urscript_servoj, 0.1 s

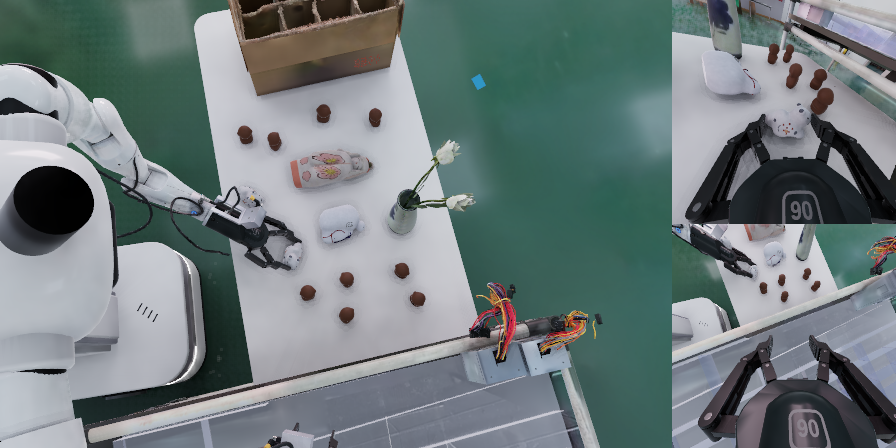R joints 127 -8 -77 72 -66 -95 12, 342 -351 339, 27 45 -85, 94 -32 13, 63. L joints -23 67 70 -38 138 -55 -96, 332 44 26, 78 -51 -36, -43 -86 29, 77. Camera 404 -215 1333, 4 24 -97, 99 -15 0
servoj([2.2151, -0.1407, -1.3472, 1.2628, -1.1547, -1.6631, 0.2111]) # right
rq_move(90) # right
servoj([-0.4055, 1.1715, 1.2278, -0.6628, 2.4157, -0.9631, -1.6744]) # left
rq_move(55) # left

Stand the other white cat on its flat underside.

rq_move(89) # right
servoj([-0.4051, 1.1735, 1.2294, -0.6576, 2.4150, -0.9551, -1.6720]) # left
rq_move(160) # left
